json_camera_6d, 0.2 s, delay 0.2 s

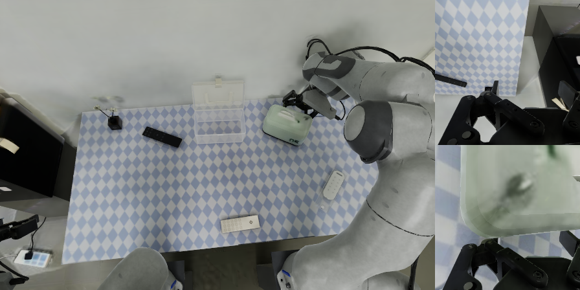R 311 -126 1074, -44 50 75, -85 -50 -17, 87. L -524 200 660, -6 -8 100, -99 11 -5, 88. Camera 950, 0 -41 -91
{"right": {"position": [0.311, -0.126, 1.074], "rotation": [-0.291, 0.706, -0.646, -0.849, -0.502, -0.167], "gripper": 0.087}, "left": {"position": [-0.524, 0.200, 0.660], "rotation": [0.107, 0.991, 0.083, -0.992, 0.112, -0.051], "gripper": 0.088}}

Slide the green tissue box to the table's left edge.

{"right": {"position": [0.304, -0.113, 1.064], "rotation": [-0.302, 0.694, -0.654, -0.861, -0.493, -0.126], "gripper": 0.087}, "left": {"position": [-0.523, 0.200, 0.660], "rotation": [0.107, 0.991, 0.083, -0.992, 0.112, -0.050], "gripper": 0.088}}
